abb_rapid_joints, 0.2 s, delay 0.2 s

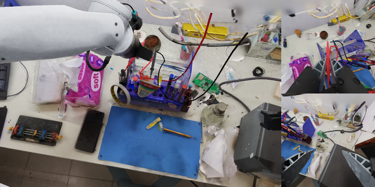R joints -31 20 34 -134 116 51 -20, 352 -305 264, 54 13 -83, 25 -97 1, 82. L joints 146 53 -143 -105 -153 33 42, 476 86 227, 40 -14 -91, -32 -95 1, 9. Camera 121 2 790, 38 7 -92, 18 -98 0
T_ROB_R: MoveAbsJ [-31.2,19.8,34.1,-134.1,116.3,50.7,-19.7], vmax, fine, tool0;
T_ROB_R: g_MoveTo 82.2;
T_ROB_L: MoveAbsJ [146.5,52.8,-143.0,-105.3,-153.2,32.8,42.0], vmax, fine, tool0;
T_ROB_L: g_MoveTo 8.9;

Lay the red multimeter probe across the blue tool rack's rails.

T_ROB_L: MoveAbsJ [160.3,56.2,-154.2,-93.9,-166.1,28.3,55.7], vmax, fine, tool0;
T_ROB_L: g_MoveTo 3.4;
